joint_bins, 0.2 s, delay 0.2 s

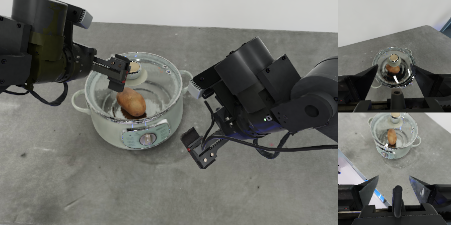R joints 49 80 79 -57 3 1, 243 -46 211, 35 36 -86, 72 -69 0, 85. L joints -25 71 69 -33 -3 -1, 355 159 263, 74 -29 -60, -37 -93 0, 87. Camera -34 -1 616, 61 6 -79, 10 -99 0

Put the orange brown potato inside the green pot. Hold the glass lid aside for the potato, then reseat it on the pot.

done
